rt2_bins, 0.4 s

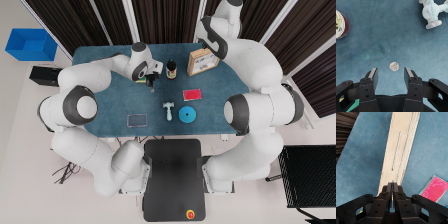R 656 -165 291, 12 16 -98, -81 -55 -19, 2. L 520 142 119, -5 -11 -99, -98 21 2, 40. Camera -6 39 1136, 30 1 -95, 0 -100 -1

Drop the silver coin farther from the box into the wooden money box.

0 139 120 122 112 141 106 255 125 135 98 138 125 129 134
